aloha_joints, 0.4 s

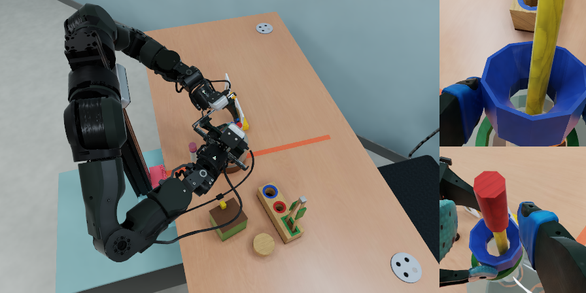R joints -5 54 -23 112 66 14 -6, 295 -86 270, 68 71 -19, 61 -69 -39, 32. L joints -31 -38 62 96 -32 -12 21, 307 -17 182, 44 -72 -53, -89 -42 -17, 50. Camera 122 -561 922, 15 55 -82, 96 -27 0
[-0.536, -0.664, 1.074, 1.678, -0.553, -0.215, 0.363, 0.55, -0.082, 0.940, -0.398, 1.949, 1.154, 0.244, -0.098, 0.34]

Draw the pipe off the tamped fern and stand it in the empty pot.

[-0.536, -0.664, 1.074, 1.678, -0.553, -0.215, 0.363, 0.09, 0.021, 0.845, -0.463, 1.904, 1.110, 0.199, -0.156, 0.00]
